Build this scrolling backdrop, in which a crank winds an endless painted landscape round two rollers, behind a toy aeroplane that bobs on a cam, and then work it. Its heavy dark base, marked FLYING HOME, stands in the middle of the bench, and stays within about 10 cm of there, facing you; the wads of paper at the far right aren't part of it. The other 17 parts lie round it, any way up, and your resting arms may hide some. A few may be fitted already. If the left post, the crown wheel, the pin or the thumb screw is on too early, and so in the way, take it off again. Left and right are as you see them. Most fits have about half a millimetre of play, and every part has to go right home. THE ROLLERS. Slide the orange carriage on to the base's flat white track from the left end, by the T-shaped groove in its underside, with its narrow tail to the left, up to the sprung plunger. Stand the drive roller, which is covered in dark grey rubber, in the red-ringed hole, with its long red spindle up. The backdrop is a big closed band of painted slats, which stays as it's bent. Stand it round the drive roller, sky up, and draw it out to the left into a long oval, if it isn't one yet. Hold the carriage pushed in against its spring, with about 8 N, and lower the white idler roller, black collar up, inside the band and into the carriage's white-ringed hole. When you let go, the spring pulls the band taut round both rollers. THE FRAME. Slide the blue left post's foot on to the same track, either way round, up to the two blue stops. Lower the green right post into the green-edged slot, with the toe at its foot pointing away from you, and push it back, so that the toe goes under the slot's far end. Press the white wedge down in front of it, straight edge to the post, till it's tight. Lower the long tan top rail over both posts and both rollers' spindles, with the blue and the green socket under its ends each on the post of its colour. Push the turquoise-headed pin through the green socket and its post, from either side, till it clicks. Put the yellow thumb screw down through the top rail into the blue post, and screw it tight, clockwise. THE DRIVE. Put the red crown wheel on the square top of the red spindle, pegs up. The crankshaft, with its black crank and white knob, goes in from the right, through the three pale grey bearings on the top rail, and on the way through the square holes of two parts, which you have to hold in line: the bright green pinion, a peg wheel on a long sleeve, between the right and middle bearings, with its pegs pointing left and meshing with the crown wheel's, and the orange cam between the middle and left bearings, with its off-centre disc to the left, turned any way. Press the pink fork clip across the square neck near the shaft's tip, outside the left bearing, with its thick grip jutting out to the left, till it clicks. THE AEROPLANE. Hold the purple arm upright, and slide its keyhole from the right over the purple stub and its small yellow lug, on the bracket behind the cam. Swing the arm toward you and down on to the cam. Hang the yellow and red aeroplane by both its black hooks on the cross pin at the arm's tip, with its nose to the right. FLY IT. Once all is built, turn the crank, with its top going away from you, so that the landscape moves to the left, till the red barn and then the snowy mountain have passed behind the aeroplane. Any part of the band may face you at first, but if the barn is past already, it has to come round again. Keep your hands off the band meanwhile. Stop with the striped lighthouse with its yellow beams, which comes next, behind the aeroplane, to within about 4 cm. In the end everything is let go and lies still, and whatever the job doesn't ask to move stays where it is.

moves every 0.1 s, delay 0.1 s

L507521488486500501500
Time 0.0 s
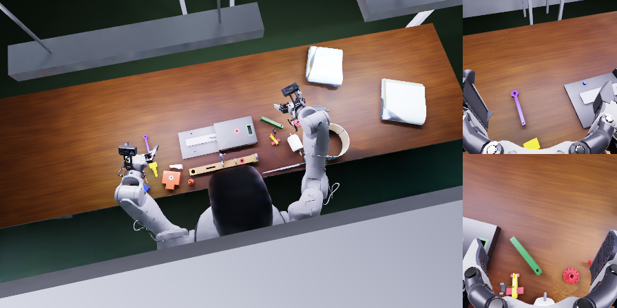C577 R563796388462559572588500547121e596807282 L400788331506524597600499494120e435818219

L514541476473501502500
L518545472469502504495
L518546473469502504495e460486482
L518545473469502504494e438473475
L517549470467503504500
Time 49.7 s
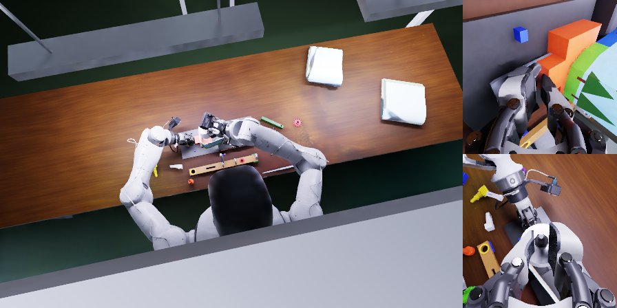C577 R465792350418550526530500595015e586786305 L449850350565574516572433517000e402777266

L508498500
L508499500
L508499500
L506498500
L505498500
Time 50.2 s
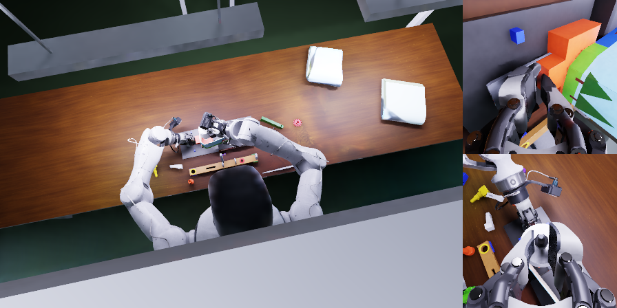C577 R465792350418550526530500595015e586786305 L450850350565574516572433517000e402777267

L505499500
L505499500
L505499500
L504499499
L504499499
L504499499
L503499500
L503499499
L504499499
L503499500
L503499499
L503499499
L503499499
R500510500 L503499500
R500521499500500499490 L503499500
R501529499 L503499499
R501529500 L503499499
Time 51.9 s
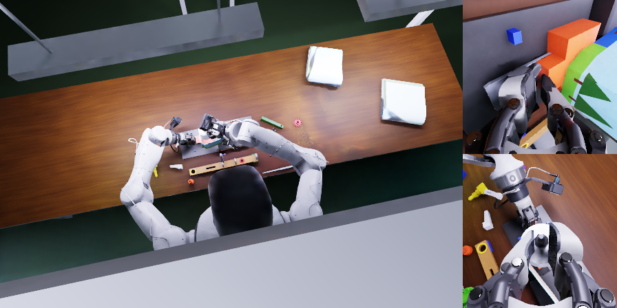C577 R465796350418550526529499596015e586787304 L451850351565574516572433517000e402777267

R501528501 L503499499
R501527501 L503499500
R501517500 L503499500
R500514503 L503499499
R498513506 L503499499
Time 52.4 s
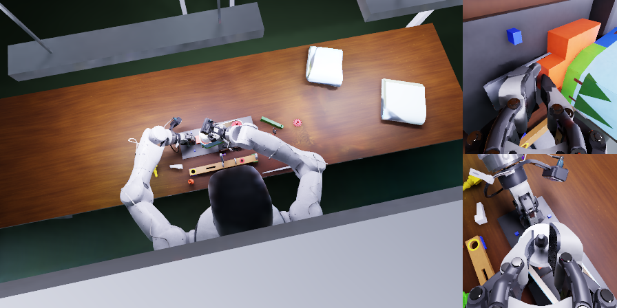C577 R465808350418551526529499596015e587791302 L451850351565574516572433517000e402777267

R498511505 L503499499
R497507504 L503499500
R497506506 L503499500
R497506506 L503499499
R497504504 L503499499
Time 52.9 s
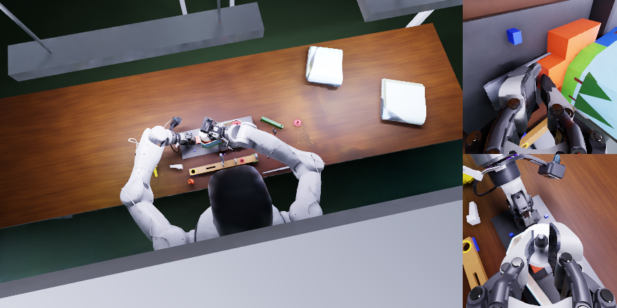C577 R464812353418551526530499595015e585792302 L451850351565574516572433517000e402777267

R498504503 L503499499
R498505503 L503499499
R498507503 L503499500
R499505502 L503499500
R500502501 L503499499
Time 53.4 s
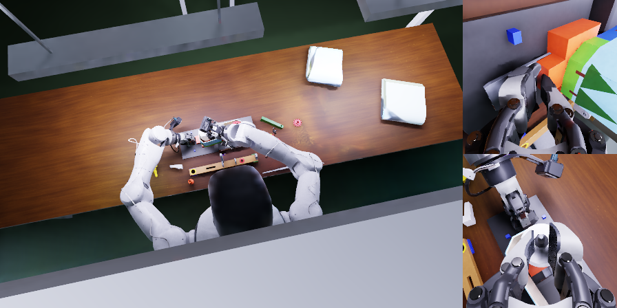C577 R463815354418551526530499595015e584792302 L451850351565574516572433517000e402777267

L503499499
L503499499
L503499500
L503499500
L503499499
L503499499
L503499499
L503499500
L503499500
L503499499
L503499499
L503499499
R500503500 L503499499
R500506500 L503499500
R500506499 L503499500
R499507499 L503499499
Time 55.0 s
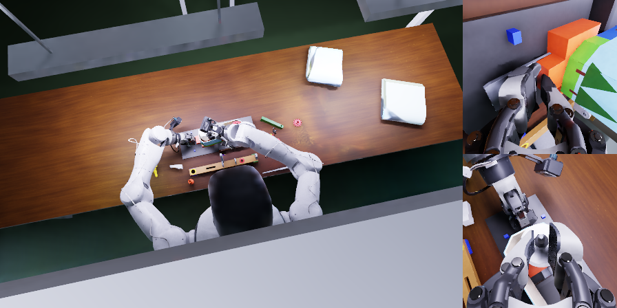C577 R463816355418551526530499595015e584793301 L451850351565574516572433517000e402777267

R500508500 L503499499
R500506500 L503499499
R500503500 L503499500
L503499500
L503499499
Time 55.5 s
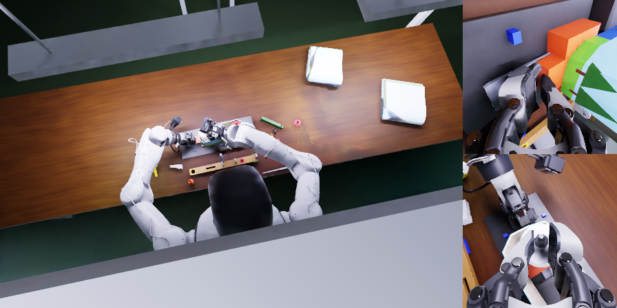C577 R462818355418551526530499595015e584793301 L451850351565574516572433517000e402777267

L503499499
L503499499
L503499500
L503499500
L503499499
L503499499
L503499499
L503499500
L503499500
L503499499
R500503500 L503499499
R500506500 L503499499
R500505500 L503499500
R500505499 L503499500
R500506499 L503499499
R500505499 L503499499
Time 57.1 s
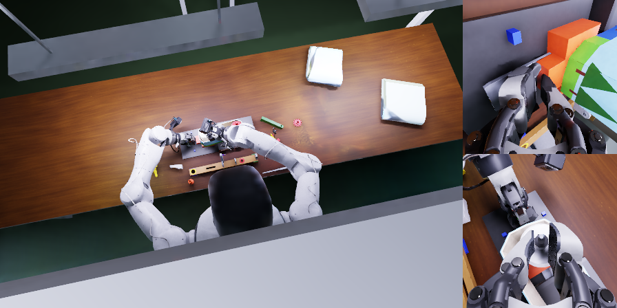C577 R462820355418551526530499595015e584794301 L451850351565574516572433517000e402777267

R501504499 L503499499
R501504499 L503499500
R501504499 L503499500
R501503499 L503499499
R501503499 L503499499
R501503499 L503499499
R500503499 L503499500
R500503499 L503499500
R501503499 L503499499
R501503499 L503499499
R501503499 L503499499
R501503499 L503499499
R501502499 L503499499
R501502499500500500516 L503499499
R501503499500500500516 L503499499
R501502500500500500512 L503499500
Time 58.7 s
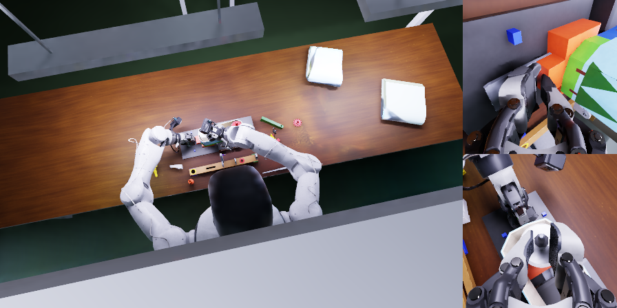C577 R462821354418550526530499595017e584794300 L451850351565574516572433517000e402777267

L503499500
L503499499
L503499499
L503499499
R511492497 L503499499
R522485493 L503499499
R527480493 L503499500
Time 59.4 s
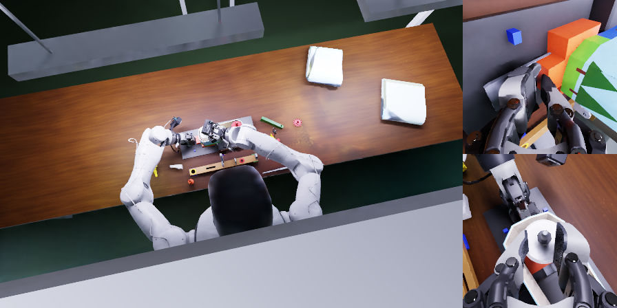C577 R465820353418551525529499596029e586794300 L451850351565574516572433517000e402777267

R528479494 L503499500
R517486497 L495499498
R506493500 L486499496
R499496500 L480500495
R499496500 L479500496
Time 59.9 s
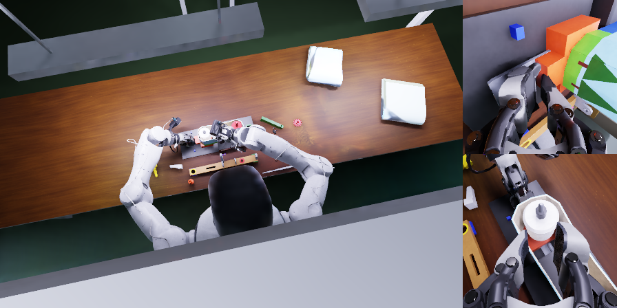C577 R474815351418551526530499596029e595792297 L449849349566574515572432515000e402777266

R499496500 L483500498
R499496501 L485498498
R499497501 L488495498
R499498500 L489493499
L490493500
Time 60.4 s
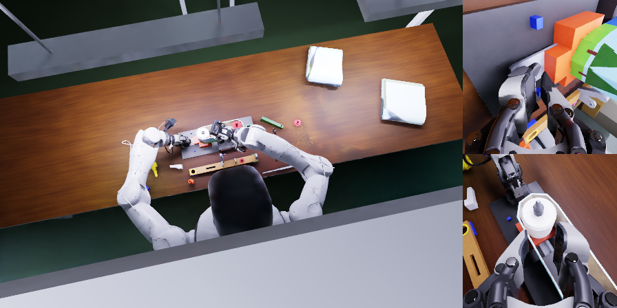C577 R474815351418551526530499595029e595792297 L443848348566574515572432516000e400776264

L490494500
L490494499
L491494499
L492496500
L494499501
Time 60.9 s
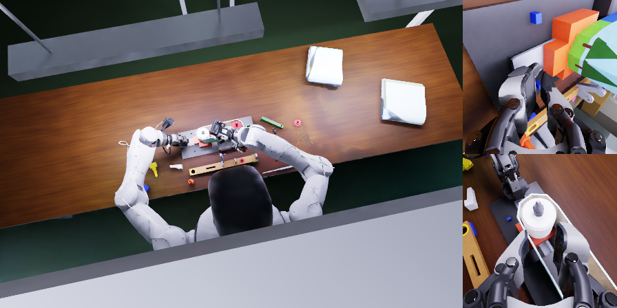C577 R474815351418551526530499595029e595792297 L441846347566574515572432515000e398774264

L495500501
L495500500
L496499500
L496499500
L496500500
L497500500
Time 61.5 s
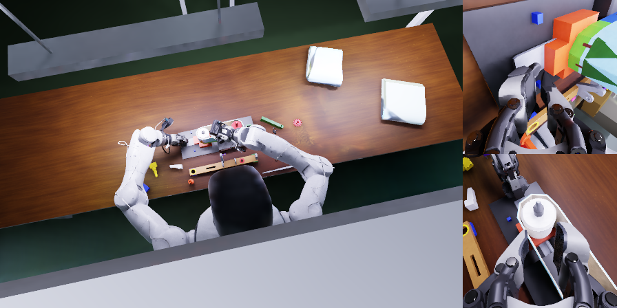C577 R474815351418551526530499595029e595792297 L440845348566574515572432516000e397774263

hold
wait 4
R505483510492508509500 L491480485498499504514
R510466521485515517500 L481460470496499508509
R518462527483518519500 L473452465497499510516
R523465528482518519500 L473454464496498510510
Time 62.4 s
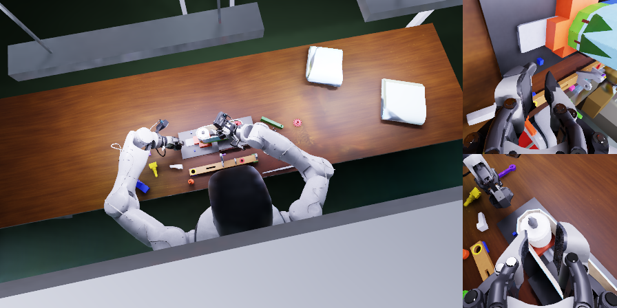C577 R476805356414541531542519589029e596793296 L434835340560579513576439521010e390768255

R528468528481517518500 L467459465495497511518
R531469528481518517500 L462462468494496512513
R534472528481518517500 L458466467493494512519
R536474526481517517500e501512488 L456470467493493512513
R533481530481517519505e493516488 L453475465492491512515
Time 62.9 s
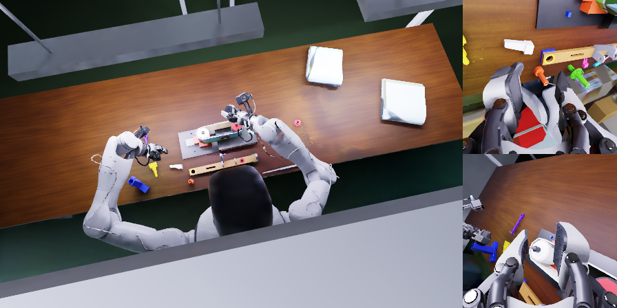C577 R491788371416527548553562558029e599797291 L415816321541591507585460535037e380754239

R525484531483516522505 L453478464492489511509
R526494534482517520500 L452484461491487510509
R529498536482518519500 L453489460490486510505
R533504536482519518500 L452501456488482509500
R535511535481519517500 L449510451486478508500e501475475
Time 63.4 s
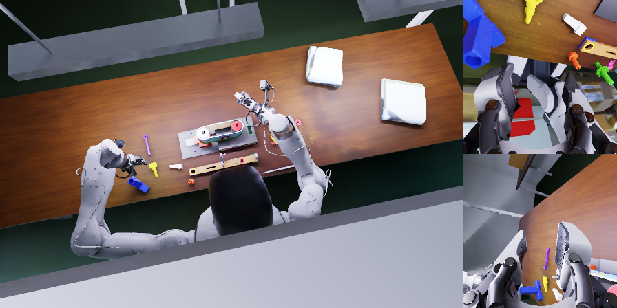C577 R506782388428517567537591517034e592804287 L391808303523597498580482557052e377743227

R539519532480520516500 L457530461487477504500e501487489
R541523529479520515500 L465546474488478502500e501495505
R541530523478519513500 L479546487491486501500
R541533519478519512500 L490538497494492501500
R541539512476519510500 L495522498496496500500
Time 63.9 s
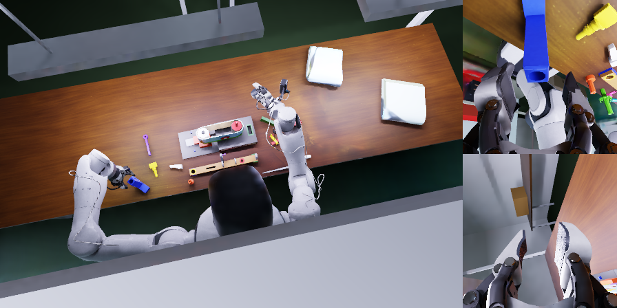C577 R528794404450530581510595471034e582810285 L376824291521597488558498582052e378738225

R540542507475519509500 L498508498
R537542499475517509500
R543550492472517505500
R545556482468517504500e537484505
R543557474466516504500e528486505 Le502492504
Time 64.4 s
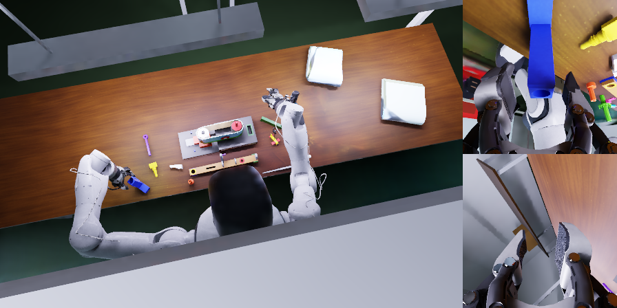C577 R546814404467558574482573434034e584808286 L375828291521597486556500583052e378738228

R539554465465514503500e521489504 Le502491504
R534549459465512504500 L498499499
R526537455467508504500
R517527454471505505500e526484503
R512516461477503505500e545471503
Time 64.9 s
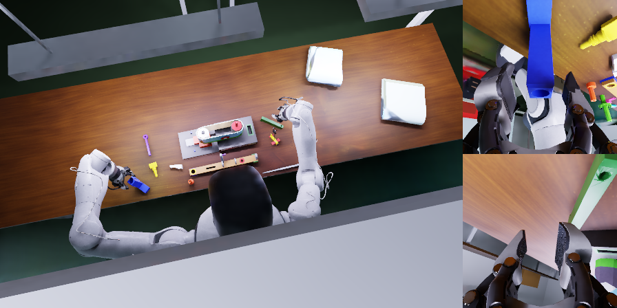C577 R560837386473589538464527411034e590804288 L375828291521597486556500583052e378736229

R521514466480501500500
R517507483490501498500 Le502492504
R510502497498501498500 Le502493504
hold
hold
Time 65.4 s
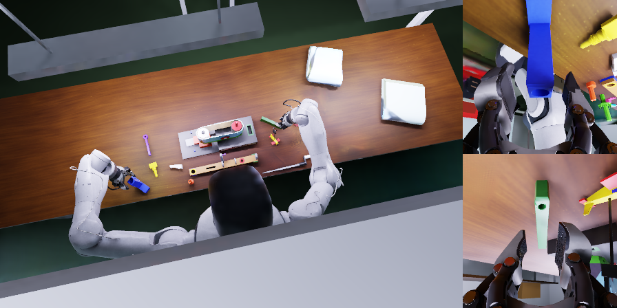C577 R564842373469594514461500408034e605795289 L375828291521597486556500583052e379734230

hold
hold
hold
hold
hold
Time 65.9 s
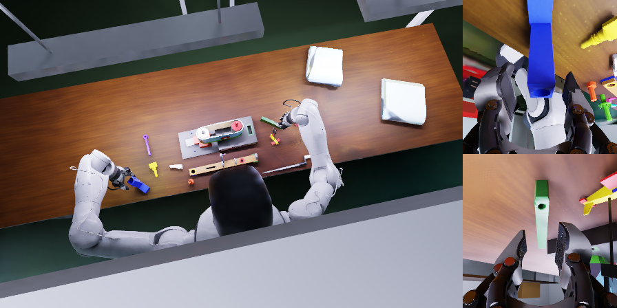C577 R564842373468594514461500408034e605795289 L375828290522597485556500583052e379734230

hold
L502515499
L505529497
L504522495
L504517496
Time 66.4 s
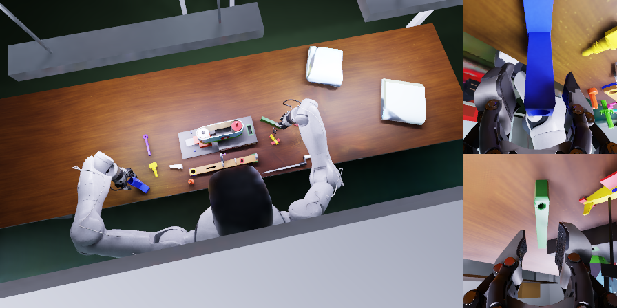C577 R564842373468594514461500408034e605795289 L376834290521597486556500583052e379736231

L504519498
L503514496
L502505498499500500465
L501500501500500500465
L500500500500500500477
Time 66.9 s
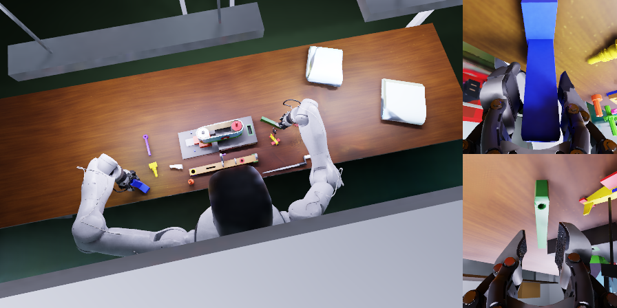C577 R564842373468594514461500408034e605795289 L377840289521597485556500583038e379737233

L500500500500500500482
L500500500500500500482
L500500500500500500482
L500491500
L500483500
L500478501
L500478500
